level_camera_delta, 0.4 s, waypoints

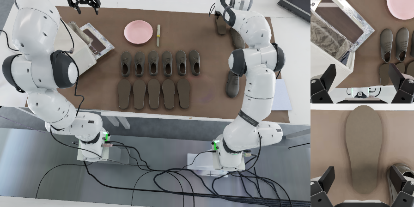R 464 1007 969, 3 98 20, 100 -2 -7, 88. L -343 753 758, 3 100 -8, 100 -3 -7, 88. Camera 1085, 0 94 33, 100 0 0

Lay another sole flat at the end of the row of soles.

R509517516500498502501 L500500500500500500501
